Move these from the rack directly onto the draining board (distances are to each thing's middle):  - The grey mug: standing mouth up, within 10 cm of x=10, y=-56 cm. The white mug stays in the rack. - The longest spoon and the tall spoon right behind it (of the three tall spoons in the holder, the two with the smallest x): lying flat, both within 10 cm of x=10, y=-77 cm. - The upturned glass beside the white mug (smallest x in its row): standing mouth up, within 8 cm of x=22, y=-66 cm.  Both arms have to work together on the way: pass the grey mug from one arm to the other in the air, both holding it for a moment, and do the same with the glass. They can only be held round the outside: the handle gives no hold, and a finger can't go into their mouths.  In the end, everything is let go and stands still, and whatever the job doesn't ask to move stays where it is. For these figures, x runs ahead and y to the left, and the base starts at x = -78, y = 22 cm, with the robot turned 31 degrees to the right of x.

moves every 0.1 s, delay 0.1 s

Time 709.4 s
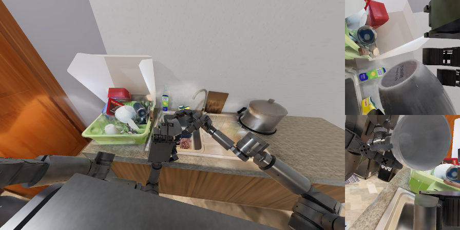C536 R513587350410527465526470408118e622604274 L495584345503519598479404520085e420615299 E512536

R495500497
R500500500
hold
hold
R500500500500500499460
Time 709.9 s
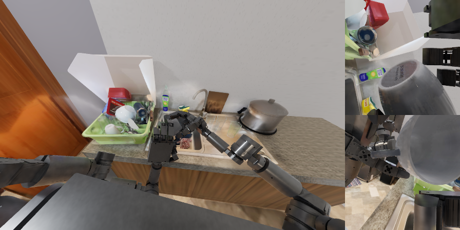C536 R509588348410526464528470409118e617606273 L495584345503519598479404520085e420615299 E512536

R500500500500500500460
R500500500500500500460
R500500500500500500460
R500500500500500500460
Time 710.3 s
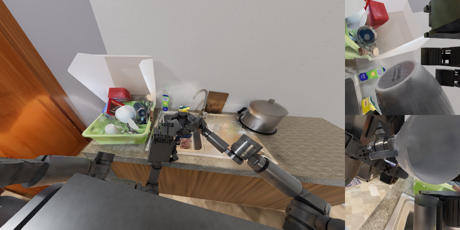C536 R509588348410527464527469409073e617606273 L495584345503519598480404520086e420615299 E512536

R500500500500500500460
R500500500500500500460
hold
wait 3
L500500501500500500540
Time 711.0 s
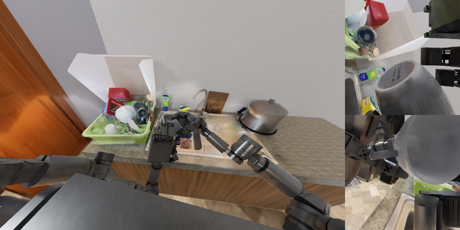C536 R509588348410527464527469409073e617606273 L495584345503519598480404520086e420615299 E512536

L500500500500500500540
L500500500500500500538
L500500500500500500508
hold
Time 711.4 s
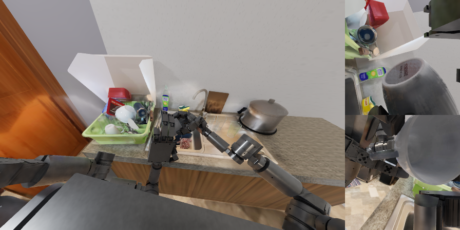C536 R509587348410526464528470409073e617606274 L495585345503520598480404520124e420615299 E512536

hold
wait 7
L496515486499501501500e496506492
L488545452497505503500e485518473
L481561426495509504500e476524459
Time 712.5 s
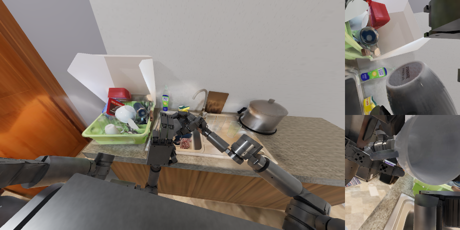C536 R509588349410527465527469409073e617606274 L493589339504520598481404521123e418616296 E512536

L482546437495508502500e479518466
L492519472497504500500e491507484
L499503495
hold
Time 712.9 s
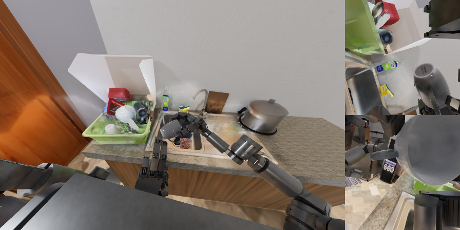C536 R509589349410527465527469409073e618606273 L487604319512525596485405526123e412623285 E512536

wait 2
R505502502502500498490e504498500
R517508506509500492490e516493501
R533515510516499485490e531486501
R550523513521498477490e543479499
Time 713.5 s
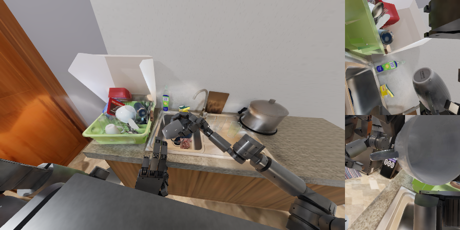C536 R514591350413537467525476406073e623604273 L487604319512525596485405526123e412623285 E512536

R564528514524496471490e550471496
R578531513524495467490e554464492
R590532510522494463490e554458487
R598531508519494461490e549455484
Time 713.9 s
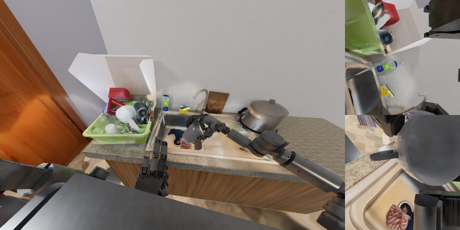C536 R544603355442580483527498404073e643591271 L487604319512525596485405526123e412623285 E512536

R599525504513495464490e542456481
R591517500508496469490e533462480
R576512498505498475490e524471482
R546506497503499485490e514483488
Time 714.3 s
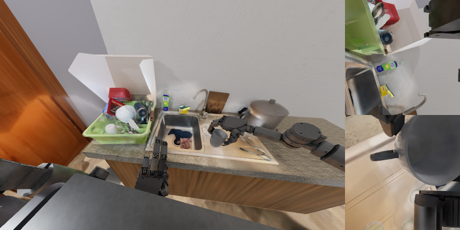C536 R583613356490599496534500406073e660575264 L487604319512525596485405526123e412623285 E512536

R518502499501500494490e505494495
R503500500
hold
hold
